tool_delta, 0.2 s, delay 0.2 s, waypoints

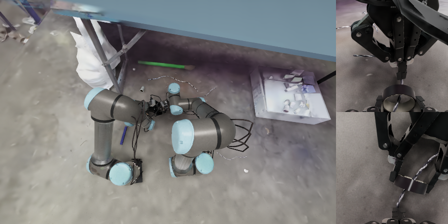R 74 1032 478, 0 100 0, -46 -1 89, 2. L 17 1044 472, 81 57 13, 16 0 -99, 44. Camera 1068, 5 92 40, 100 -5 0

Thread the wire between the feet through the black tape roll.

R507501502500500506499 L500500500500500501460
